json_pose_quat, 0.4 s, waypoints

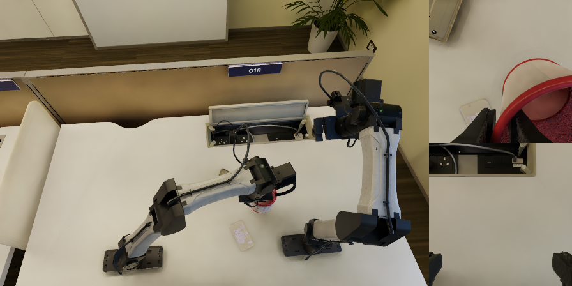R 278 -356 310, 46 0 -89, -1 -100 -1, 81. L 151 -107 142, 21 -1 -98, -1 -100 0, 9. Camera -153 32 969, 53 -3 -84, -8 -100 -1
{"right": {"position": [0.278, -0.356, 0.310], "rotation": [0.003, -0.972, 0.006, -0.234], "gripper": 0.081}, "left": {"position": [0.151, -0.107, 0.142], "rotation": [0.002, 0.994, -0.005, 0.105], "gripper": 0.009}}

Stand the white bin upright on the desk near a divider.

{"right": {"position": [0.266, -0.228, 0.232], "rotation": [0.077, -0.980, 0.093, -0.155]}, "left": {"position": [0.195, 0.047, 0.141], "rotation": [-0.005, 0.995, -0.008, 0.099], "gripper": 0.000}}
